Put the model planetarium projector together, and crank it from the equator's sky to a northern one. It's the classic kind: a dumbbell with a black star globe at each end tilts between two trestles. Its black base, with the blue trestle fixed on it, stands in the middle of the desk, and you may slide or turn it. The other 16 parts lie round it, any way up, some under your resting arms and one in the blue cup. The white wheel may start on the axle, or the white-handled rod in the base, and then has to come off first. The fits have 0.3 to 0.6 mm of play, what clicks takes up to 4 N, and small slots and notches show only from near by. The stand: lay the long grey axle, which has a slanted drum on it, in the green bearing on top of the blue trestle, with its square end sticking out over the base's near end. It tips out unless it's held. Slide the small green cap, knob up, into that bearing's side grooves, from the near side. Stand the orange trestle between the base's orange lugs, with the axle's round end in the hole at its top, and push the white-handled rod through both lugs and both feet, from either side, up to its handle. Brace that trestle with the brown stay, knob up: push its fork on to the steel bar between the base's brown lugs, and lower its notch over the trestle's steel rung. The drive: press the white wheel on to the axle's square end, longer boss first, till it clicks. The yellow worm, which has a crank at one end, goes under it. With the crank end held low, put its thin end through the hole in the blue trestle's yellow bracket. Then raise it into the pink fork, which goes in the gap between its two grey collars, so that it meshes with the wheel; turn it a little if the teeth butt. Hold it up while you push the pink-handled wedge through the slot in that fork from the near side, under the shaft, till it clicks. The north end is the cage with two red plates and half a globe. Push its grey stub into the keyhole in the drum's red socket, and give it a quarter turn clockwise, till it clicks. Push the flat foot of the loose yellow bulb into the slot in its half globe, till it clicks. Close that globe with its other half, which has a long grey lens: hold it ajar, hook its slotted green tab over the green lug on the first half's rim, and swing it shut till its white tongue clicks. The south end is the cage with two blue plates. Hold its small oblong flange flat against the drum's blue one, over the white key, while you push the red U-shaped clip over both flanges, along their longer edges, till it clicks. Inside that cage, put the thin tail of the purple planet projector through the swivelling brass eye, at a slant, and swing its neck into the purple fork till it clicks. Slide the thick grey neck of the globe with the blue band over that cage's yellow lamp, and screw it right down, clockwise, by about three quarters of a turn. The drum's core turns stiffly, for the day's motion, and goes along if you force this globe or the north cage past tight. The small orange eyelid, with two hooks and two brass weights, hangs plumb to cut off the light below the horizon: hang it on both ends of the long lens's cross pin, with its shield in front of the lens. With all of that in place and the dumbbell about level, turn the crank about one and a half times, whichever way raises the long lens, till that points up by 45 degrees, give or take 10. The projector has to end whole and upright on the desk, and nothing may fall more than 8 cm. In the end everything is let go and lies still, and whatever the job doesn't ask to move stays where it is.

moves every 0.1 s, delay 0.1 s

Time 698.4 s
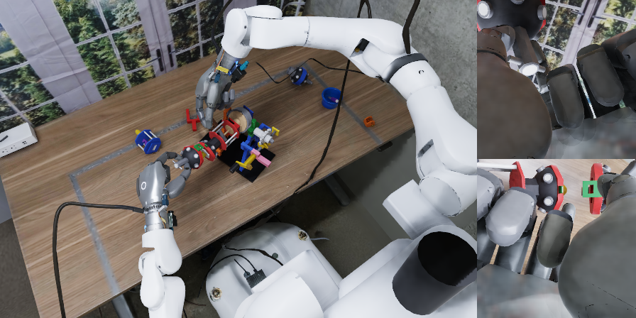C561 R479696388507564423524424439031e581640399 L462710368550553569425487565014e476700217

L504502505
Re500494499 L505504506
Re500493499 L504504506500500499490
R500500502 L504505506
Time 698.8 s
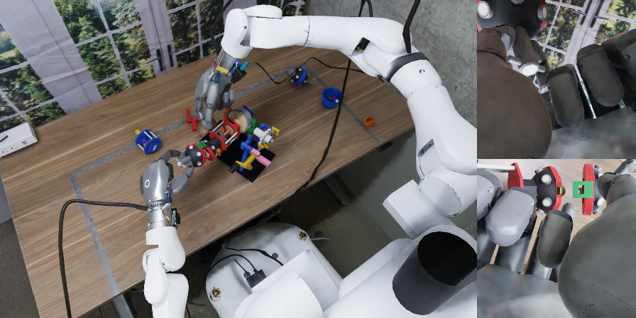C561 R479695388507563423524424440031e581639399 L464711370550552569425487565014e476701218

R500501502 L503503504
L502501502
hold
hold
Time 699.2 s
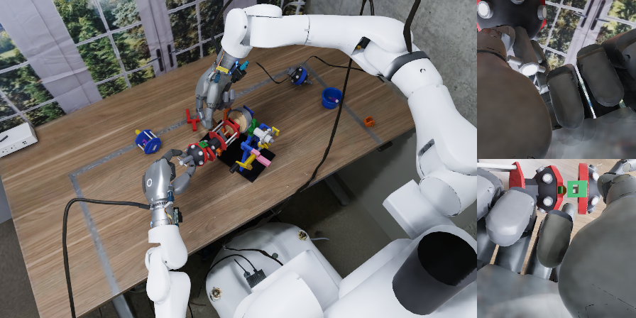C561 R479695388507564423524424439031e581639398 L465712371551552569425488565014e476702219

hold
L502502503502501498490
L503504504503501496490
L503507505503501496490
L504505505503501497490
L503504503502501498490
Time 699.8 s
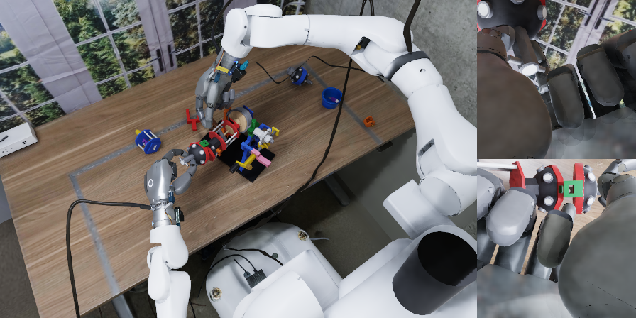C561 R479695388507564423524424439031e581639398 L466713372553548570425488565014e476704221

L501504501
L500504501
L500504501
L501502500
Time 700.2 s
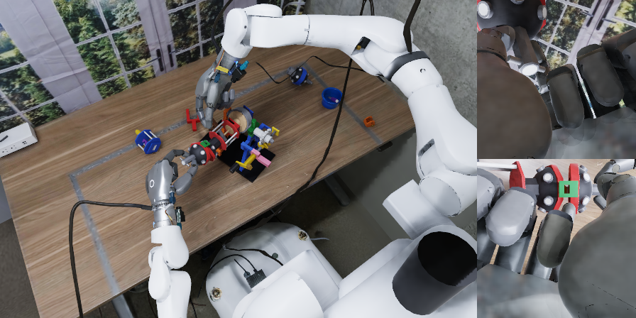C561 R479695388507564423524424439031e581639398 L466715373554546570425488565014e477705222

hold
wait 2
L500500500
L500501500
hold
